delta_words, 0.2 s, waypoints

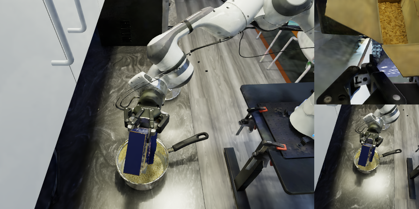R -47 488 299, -19 -13 -97, 98 1 -19, 43. Camera 739, 0 76 65, 100 0 0

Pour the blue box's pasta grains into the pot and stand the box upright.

R right 4 up 1 near 4 tipaway 3 tipleft 2 close 40
